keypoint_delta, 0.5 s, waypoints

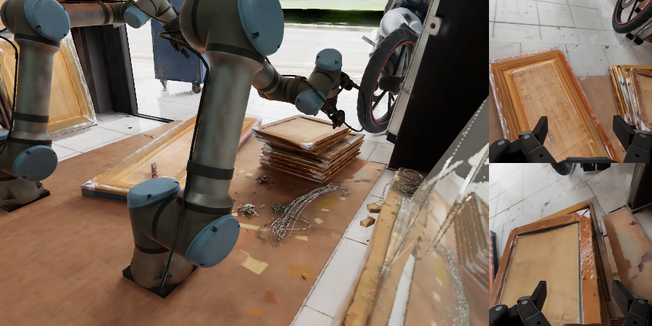R 299 347 1166, 20 77 61, 67 34 -66, 87. L -222 155 1522, 52 82 26, 72 -26 -64, 87. Camera 575, 0 41 91, 100 0 0

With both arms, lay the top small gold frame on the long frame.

R501500500499499501499499501 L702593451510484476522504480
